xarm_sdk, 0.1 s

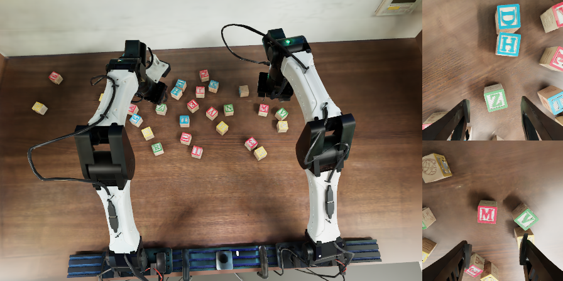R 470 -176 109, 3 -2 -100, -19 -98 1, 52. L 509 192 84, 25 -19 -95, -45 -89 6, 52. Camera 22 31 908, 36 -1 -93, -4 -100 -1
right.set_servo_cartesian([469.8, -176.3, 108.8, 179.4, -2.0, -10.7])
right.set_gripper_position(438)
left.set_servo_cartesian([508.7, 191.7, 84.2, 176.5, -17.8, -25.7])
left.set_gripper_position(437)

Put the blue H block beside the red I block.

right.set_servo_cartesian([473.7, -166.9, 90.9, 180.2, -0.7, -12.1])
right.set_gripper_position(437)
left.set_servo_cartesian([527.1, 170.4, 79.6, 177.6, -21.2, -31.1])
left.set_gripper_position(436)
